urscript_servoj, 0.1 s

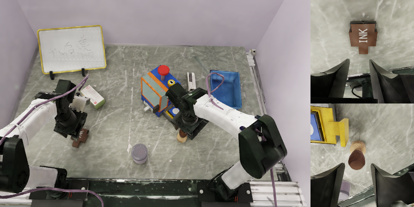R joints 36 90 61 -59 15 79, 218 -160 78, 18 -19 -96, -69 -73 1, 55. L joints -7 77 47 -53 0 10, 197 284 67, 13 -4 -99, -29 -96 0, 42. Camera -175 -14 938, 52 -3 -86, 1 -100 4
servoj([0.6204, 1.5628, 1.0568, -1.0337, 0.2610, 1.3797]) # right
rq_move(100) # right
servoj([-0.1295, 1.3404, 0.8177, -0.9323, -0.0002, 0.1716]) # left
rq_move(137) # left

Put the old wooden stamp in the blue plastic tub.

servoj([0.5937, 1.5835, 1.0388, -0.9923, 0.2574, 1.3612]) # right
rq_move(138) # left
